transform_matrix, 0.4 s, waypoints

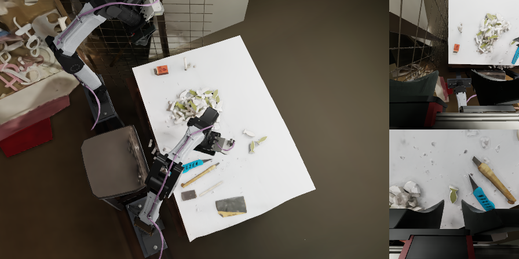R 342 -87 39, 20 -21 -96, -68 -73 1, 47. L 272 349 323, 48 -1 -88, -3 -100 0, 87. Camera 175 -382 1405, 12 26 -96, 92 -40 0
right matrix: 0.702 -0.683 0.201 0.342 -0.651 -0.730 -0.207 -0.087 0.288 0.014 -0.958 0.039; gripper: 0.047
left matrix: 0.876 -0.026 0.482 0.272 -0.023 -1.000 -0.012 0.349 0.482 0.000 -0.876 0.323; gripper: 0.087

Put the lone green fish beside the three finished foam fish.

right matrix: 0.698 -0.688 0.198 0.344 -0.656 -0.725 -0.209 -0.090 0.288 0.016 -0.958 0.020; gripper: 0.046
